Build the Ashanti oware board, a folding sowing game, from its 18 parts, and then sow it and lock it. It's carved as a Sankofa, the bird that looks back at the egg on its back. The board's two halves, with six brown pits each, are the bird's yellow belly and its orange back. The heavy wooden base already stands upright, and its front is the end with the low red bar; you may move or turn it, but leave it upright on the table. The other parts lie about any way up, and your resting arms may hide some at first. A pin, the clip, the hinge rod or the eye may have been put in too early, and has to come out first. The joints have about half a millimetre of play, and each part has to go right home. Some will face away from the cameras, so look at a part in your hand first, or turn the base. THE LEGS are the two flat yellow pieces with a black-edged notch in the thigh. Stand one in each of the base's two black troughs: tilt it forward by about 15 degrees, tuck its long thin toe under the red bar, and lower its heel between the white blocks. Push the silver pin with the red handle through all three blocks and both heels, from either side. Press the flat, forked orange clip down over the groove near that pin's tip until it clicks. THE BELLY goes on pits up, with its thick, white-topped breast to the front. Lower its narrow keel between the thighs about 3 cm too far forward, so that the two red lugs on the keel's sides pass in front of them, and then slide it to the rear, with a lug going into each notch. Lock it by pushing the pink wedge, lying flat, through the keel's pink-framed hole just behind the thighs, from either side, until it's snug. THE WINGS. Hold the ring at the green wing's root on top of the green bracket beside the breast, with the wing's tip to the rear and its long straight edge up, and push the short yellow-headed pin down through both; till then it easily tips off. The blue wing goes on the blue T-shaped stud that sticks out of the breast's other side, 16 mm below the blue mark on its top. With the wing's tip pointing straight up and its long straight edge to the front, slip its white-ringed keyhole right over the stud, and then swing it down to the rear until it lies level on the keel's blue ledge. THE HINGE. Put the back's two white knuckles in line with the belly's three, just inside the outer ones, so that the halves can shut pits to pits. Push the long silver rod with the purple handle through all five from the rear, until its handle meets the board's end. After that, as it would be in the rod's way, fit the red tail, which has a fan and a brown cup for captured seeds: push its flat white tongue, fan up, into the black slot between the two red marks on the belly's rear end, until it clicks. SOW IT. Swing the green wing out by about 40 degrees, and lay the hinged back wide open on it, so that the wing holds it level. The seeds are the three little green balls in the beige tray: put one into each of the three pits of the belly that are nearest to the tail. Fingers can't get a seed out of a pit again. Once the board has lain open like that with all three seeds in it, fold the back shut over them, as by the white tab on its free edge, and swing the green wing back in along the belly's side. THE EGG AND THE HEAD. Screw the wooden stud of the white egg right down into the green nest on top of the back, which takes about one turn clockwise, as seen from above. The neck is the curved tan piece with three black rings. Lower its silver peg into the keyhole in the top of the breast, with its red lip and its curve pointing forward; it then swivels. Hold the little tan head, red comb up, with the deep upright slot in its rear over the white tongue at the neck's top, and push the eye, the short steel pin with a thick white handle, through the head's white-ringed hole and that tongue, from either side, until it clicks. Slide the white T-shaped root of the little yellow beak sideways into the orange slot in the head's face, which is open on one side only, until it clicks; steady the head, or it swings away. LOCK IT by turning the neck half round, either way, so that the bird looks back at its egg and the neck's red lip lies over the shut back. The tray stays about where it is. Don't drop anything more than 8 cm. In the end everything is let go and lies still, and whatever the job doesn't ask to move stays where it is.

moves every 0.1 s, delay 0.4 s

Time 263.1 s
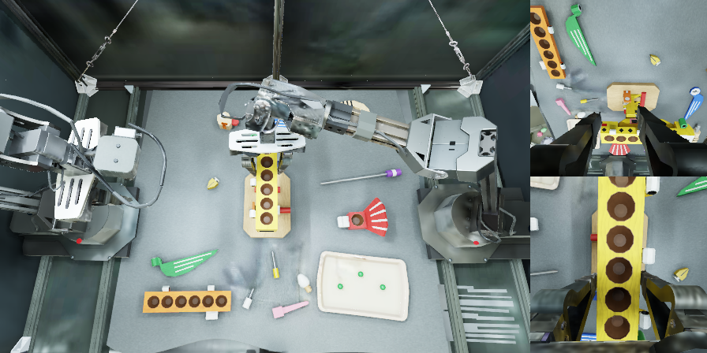C571 R501669310501597476400500498046 L441633290532595498500502600032

hold
hold
hold
R500505500
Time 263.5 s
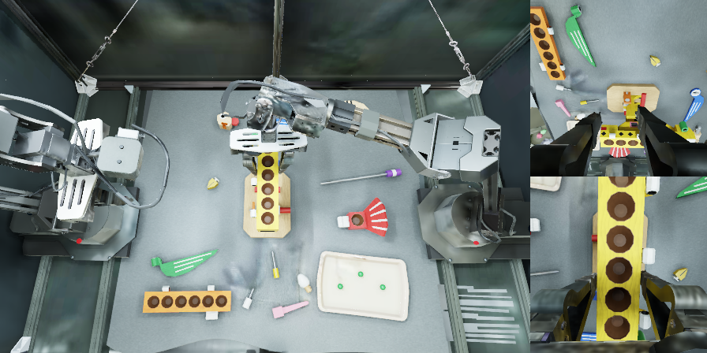C571 R502668310500597476400500498046 L441634290531595498501501600032

R500509500
R499513501
R499514501
R499516501
R500518501
R500518501
R500519501
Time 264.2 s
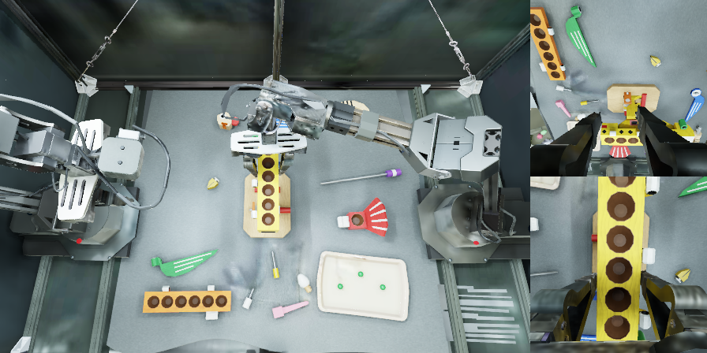C571 R502671310500597476400500498046 L441634290531595498501501600032

R500517501
R500515501
R500511498
R500510496
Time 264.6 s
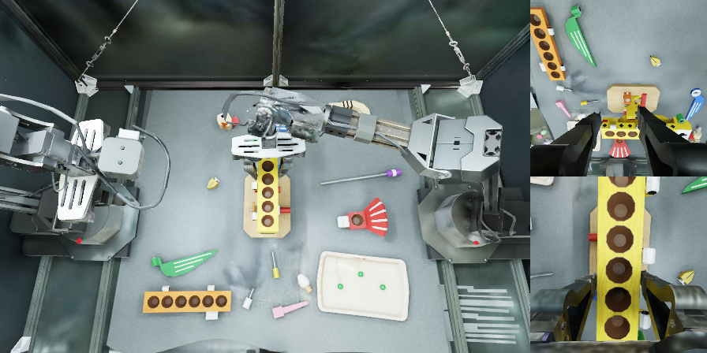C571 R502677310500597476400500498046 L441634290531595498501501600032

R500507493
R500504490
R499502486
R500502484
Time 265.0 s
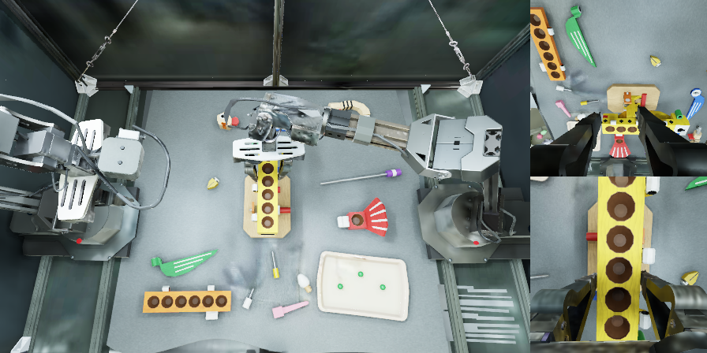C571 R502680310500597476400499499046 L441634290531595498501501600032

R499501486
R499501488
R499501488
R500502487
